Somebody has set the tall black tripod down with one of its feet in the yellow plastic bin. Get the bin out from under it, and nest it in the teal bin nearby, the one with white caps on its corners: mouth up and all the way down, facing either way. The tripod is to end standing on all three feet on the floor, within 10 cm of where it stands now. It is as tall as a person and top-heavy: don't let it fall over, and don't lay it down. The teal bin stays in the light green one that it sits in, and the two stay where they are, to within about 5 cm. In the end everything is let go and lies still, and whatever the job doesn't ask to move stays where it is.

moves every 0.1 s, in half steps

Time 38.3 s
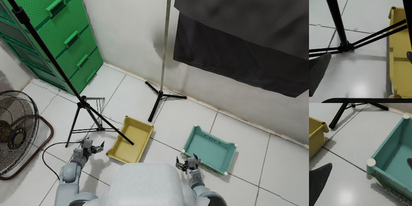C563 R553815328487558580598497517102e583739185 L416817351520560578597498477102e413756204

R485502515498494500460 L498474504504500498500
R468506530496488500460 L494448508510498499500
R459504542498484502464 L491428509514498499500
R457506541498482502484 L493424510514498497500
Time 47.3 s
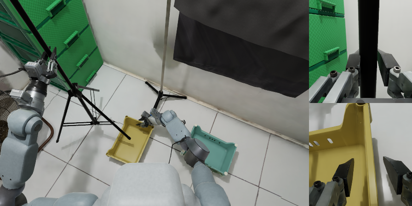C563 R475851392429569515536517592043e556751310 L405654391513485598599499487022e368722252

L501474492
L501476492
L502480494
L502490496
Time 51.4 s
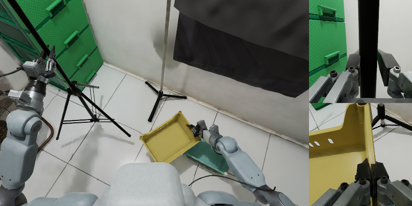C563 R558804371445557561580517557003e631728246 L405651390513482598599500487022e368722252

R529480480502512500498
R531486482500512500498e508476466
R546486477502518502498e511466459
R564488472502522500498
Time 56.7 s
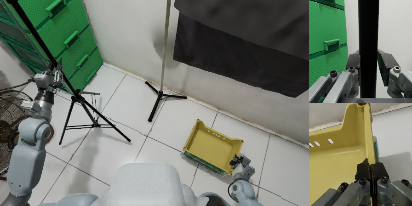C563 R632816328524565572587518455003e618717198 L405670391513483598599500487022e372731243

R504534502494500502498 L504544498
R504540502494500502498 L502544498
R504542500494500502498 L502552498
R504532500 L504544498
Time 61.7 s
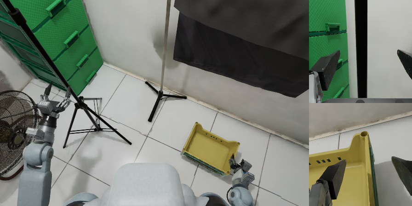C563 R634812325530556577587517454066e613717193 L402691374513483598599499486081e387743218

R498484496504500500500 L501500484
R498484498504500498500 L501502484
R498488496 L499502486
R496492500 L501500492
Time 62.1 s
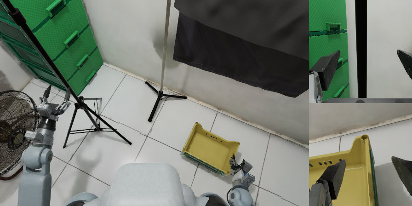C563 R634810324531554578587517454066e612716191 L402691371514483598599499486081e389744216

Re492504496
Re492506496
hold
R498498504
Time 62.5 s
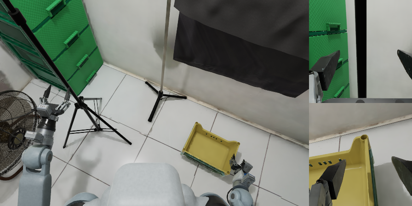C563 R634810324531554578587517454066e612716190 L402691371514483598599500486081e389744216

hold
hold
hold
hold
hold
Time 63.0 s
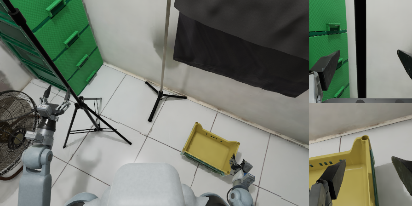C563 R634809324531554578587517454066e612716191 L402691371514483598599500486081e389744216

hold
hold
hold
hold
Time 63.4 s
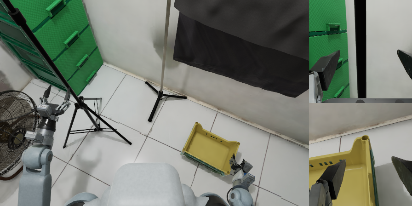C563 R634809324531554578587517454066e612716191 L402691371514483598599500486081e389744216

hold
hold
hold
hold
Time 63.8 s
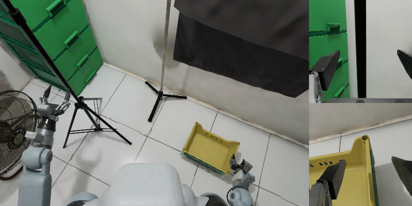C563 R634810324531554578587517454066e612716191 L402691371514483598599500486081e389744216

done
